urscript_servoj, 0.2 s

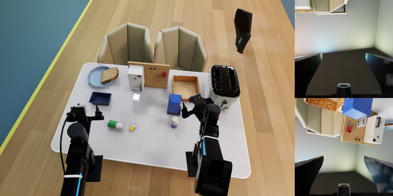R joints -15 45 7 19 -32 -18, 281 -261 305, 91 24 -35, -30 94 -14, 84. L joints 0 1 1 -2 -2 0, 245 263 373, 100 2 -7, -1 100 4, 84. Camera -191 -28 1101, 54 0 -84, -4 -100 -3
servoj([-0.2653, 0.7939, 0.1151, 0.3290, -0.5522, -0.3219]) # right
rq_move(0) # right
servoj([0.0016, 0.0262, 0.0139, -0.0359, -0.0375, 0.0006]) # left
rq_move(0) # left

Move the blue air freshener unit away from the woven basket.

servoj([-0.2806, 1.0338, 0.2240, 0.3183, -0.6674, -0.5161]) # right
